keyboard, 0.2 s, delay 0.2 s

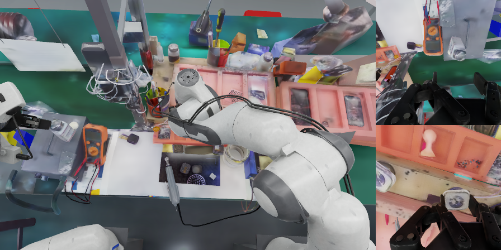R 4 988 477, -2 99 11, -97 1 -24, 44. L -439 691 301, 6 95 30, -98 -1 21, 67. Camera 1075, 2 92 39, 100 -2 0

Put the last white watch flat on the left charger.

R> x41
